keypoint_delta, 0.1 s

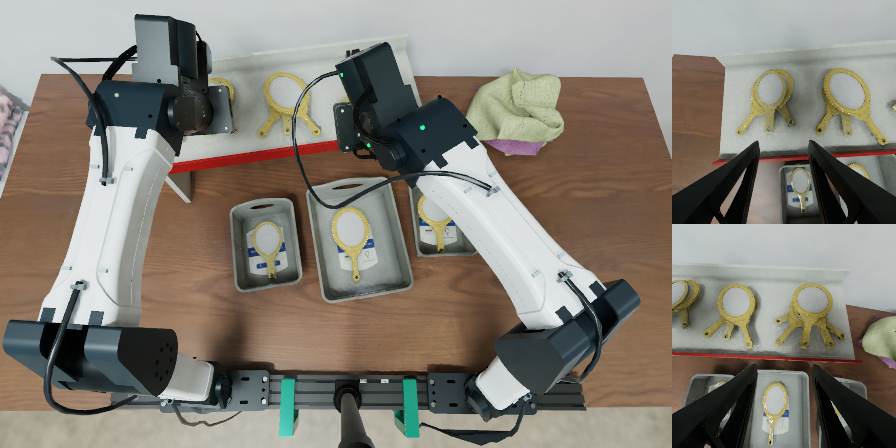R 48 514 370, -12 73 67, 98 -1 19, 58. L -205 518 382, -7 80 59, 99 1 10, 52. Camera 792, 1 94 34, 100 -1 0

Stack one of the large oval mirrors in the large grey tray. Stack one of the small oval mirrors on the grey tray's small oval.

R460516542484502474431502495 L468520539496505492517508495
